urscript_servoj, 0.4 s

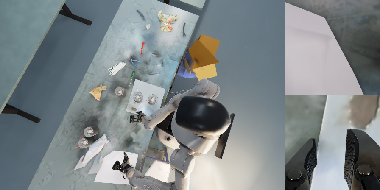R joints -62 -105 31 -61 -105 40 72, 387 84 17, 55 -14 -83, 30 -89 35, 27. L joints 119 -43 -116 -98 39 -21 -26, 374 504 149, 75 -13 -65, -17 -98 0, 120. Camera 319 90 1424, 7 -14 -99, -92 -39 -1
servoj([-1.0855, -1.8289, 0.5433, -1.0719, -1.8269, 0.7045, 1.2625]) # right
rq_move(199) # right
servoj([2.0721, -0.7455, -2.0189, -1.7189, 0.6870, -0.3722, -0.4623]) # left
rq_move(2) # left

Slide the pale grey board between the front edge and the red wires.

servoj([-1.0911, -1.7950, 0.5552, -1.0974, -1.8226, 0.7003, 1.2805]) # right
rq_move(200) # right
rq_move(0) # left
